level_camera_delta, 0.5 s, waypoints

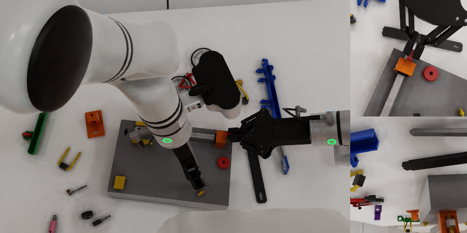R 108 661 273, -90 42 11, -12 0 -99, 6. L 31 655 212, 24 97 -7, 28 -14 -95, 62. Camera 753, 0 91 43, 100 0 0

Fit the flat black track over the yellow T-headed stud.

R524489497500500500515 L458497492502526482500
